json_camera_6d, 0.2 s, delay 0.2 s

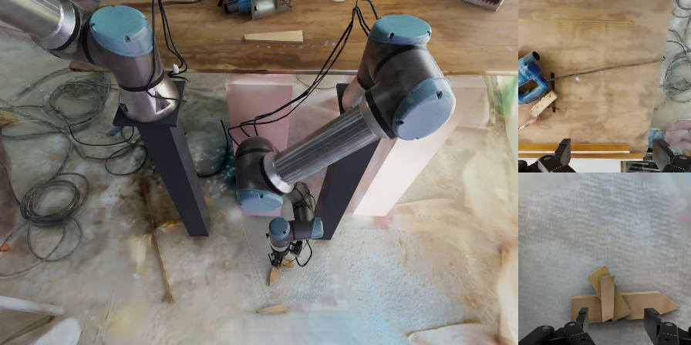R 96 370 1383, 8 57 82, -42 76 -49, 63. L -338 -726 717, 1 11 99, -100 -2 1, 88. Camera 607, 0 -55 -84
{"right": {"position": [0.096, 0.370, 1.383], "rotation": [0.903, 0.303, -0.305, -0.421, 0.762, -0.491], "gripper": 0.063}, "left": {"position": [-0.338, -0.726, 0.717], "rotation": [-0.023, 0.994, -0.107, -1.000, -0.022, 0.013], "gripper": 0.088}}

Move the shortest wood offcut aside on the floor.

{"right": {"position": [0.111, 0.373, 1.391], "rotation": [0.900, 0.307, -0.310, -0.428, 0.760, -0.489], "gripper": 0.062}, "left": {"position": [-0.338, -0.726, 0.717], "rotation": [-0.023, 0.994, -0.107, -1.000, -0.022, 0.013], "gripper": 0.088}}
